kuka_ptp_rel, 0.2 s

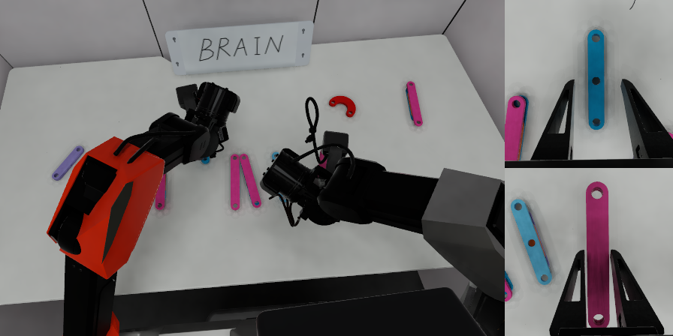R joints 51 117 -78 38 -36 66, 297 -115 83, 58 -19 -79, -27 -96 3, 21. L joints -31 130 -93 24 25 -36, 445 136 53, 61 11 -79, 16 -99 -1, 42. Camera 61 52 712, 40 -4 -91, -10 -99 0

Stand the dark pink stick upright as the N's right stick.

R: PTP_REL {A1 -10.24, A2 -3.17, A3 10.14, A4 -17.00, A5 6.34, A6 -19.68}
R: GRIP(9.6)
L: GRIP(41.9)
